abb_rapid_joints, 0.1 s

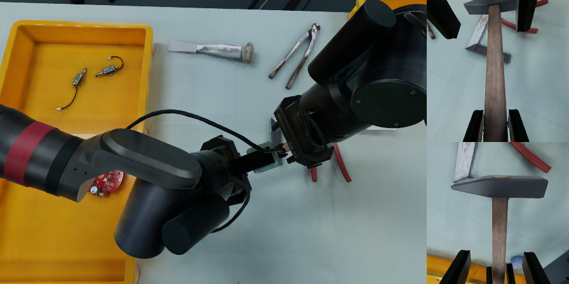R joints -49 -46 35 -116 -61 95 41, 281 -118 142, -7 19 -98, -93 -36 0, 54. L joints -76 45 -95 -124 12 56 38, 246 -32 101, 32 -48 -81, -92 -35 -16, 26. Camera 142 34 612, 29 -3 -96, 0 -100 3
T_ROB_R: MoveAbsJ [-49.2,-46.1,34.9,-116.4,-60.7,95.1,40.5], vmax, fine, tool0;
T_ROB_R: g_MoveTo 54.0;
T_ROB_L: MoveAbsJ [-76.3,45.0,-95.0,-123.7,11.6,56.0,38.4], vmax, fine, tool0;
T_ROB_L: g_MoveTo 26.0;

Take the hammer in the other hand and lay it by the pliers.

T_ROB_L: MoveAbsJ [-76.3,45.0,-94.7,-123.7,11.4,55.8,38.5], vmax, fine, tool0;
T_ROB_L: g_MoveTo 0.2;
